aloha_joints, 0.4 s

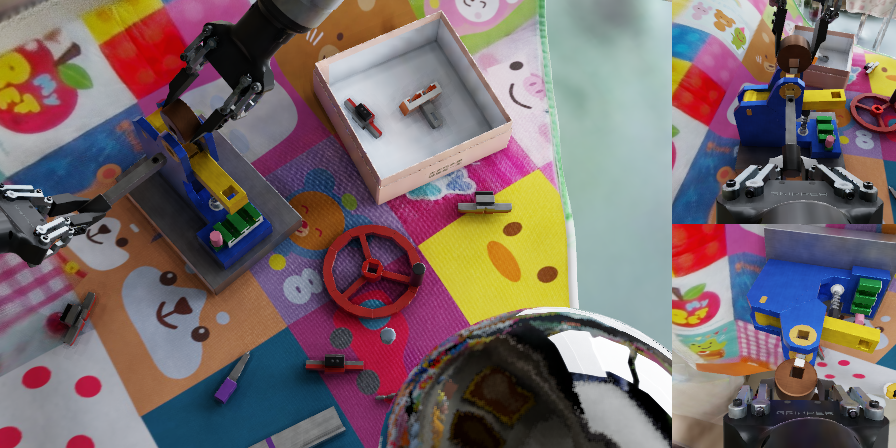R joints -126 -71 67 72 -102 -22 47, 554 49 227, -5 73 -68, -92 -30 -25, 45. L joints -59 -32 113 -94 -73 5 38, 515 177 180, 23 -67 -71, -95 -32 0, 20. Camera 33 93 1113, 35 -15 -92, -40 -92 0
[-1.023, -0.556, 1.973, -1.632, -1.282, 0.081, 0.670, 0.19, -2.192, -1.236, 1.175, 1.265, -1.772, -0.380, 0.824, 0.43]

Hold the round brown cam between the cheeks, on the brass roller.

[-1.023, -0.556, 1.973, -1.632, -1.282, 0.081, 0.670, 0.00, -2.208, -1.229, 1.204, 1.251, -1.796, -0.363, 0.831, 0.00]
